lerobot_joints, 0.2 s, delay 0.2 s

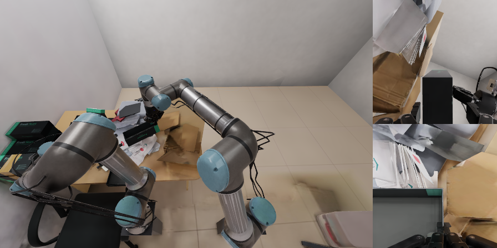R joints 128 -60 61 -90 -90 186, 472 233 281, 0 -1 -100, 53 -85 1, 3. L joints -13 -102 -115 -141 45 247, 361 440 254, 53 -85 -1, 32 19 93, 66. Camera -120 53 987, 64 -1 -77, -1 -100 1
{"right_j1.pos": 127.9, "right_j2.pos": -60.4, "right_j3.pos": 60.6, "right_j4.pos": -90.1, "right_j5.pos": -90.2, "right_j6.pos": 186.3, "right_grip.pos": 3, "left_j1.pos": -12.8, "left_j2.pos": -102.0, "left_j3.pos": -115.5, "left_j4.pos": -141.1, "left_j5.pos": 45.3, "left_j6.pos": 247.2, "left_grip.pos": 75}

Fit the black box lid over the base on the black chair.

{"right_j1.pos": 127.9, "right_j2.pos": -60.4, "right_j3.pos": 60.6, "right_j4.pos": -90.1, "right_j5.pos": -90.2, "right_j6.pos": 186.3, "right_grip.pos": 0, "left_j1.pos": -13.1, "left_j2.pos": -103.1, "left_j3.pos": -115.4, "left_j4.pos": -142.5, "left_j5.pos": 44.9, "left_j6.pos": 249.2, "left_grip.pos": 75}
